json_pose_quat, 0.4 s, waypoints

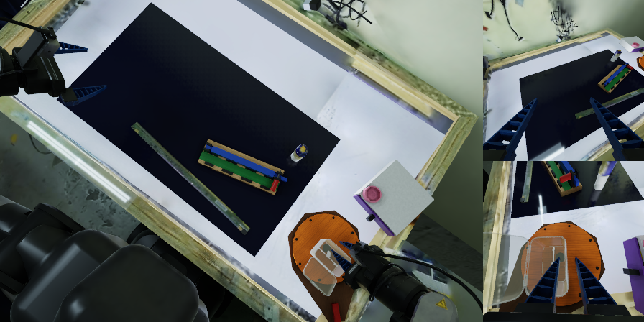R 377 -347 59, 10 61 -78, 99 -16 0, 29. L 339 404 261, 75 -33 -57, -41 -91 -1, 101. Camera 249 -66 927, 18 9 -98, 60 -80 4
{"right": {"position": [0.377, -0.347, 0.059], "rotation": [0.213, -0.720, -0.611, -0.249], "gripper": 0.029}, "left": {"position": [0.339, 0.404, 0.261], "rotation": [0.092, 0.866, -0.186, 0.455], "gripper": 0.101}}

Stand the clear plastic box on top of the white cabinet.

{"right": {"rotation": [0.212, -0.722, -0.609, -0.250], "gripper": 0.000}}
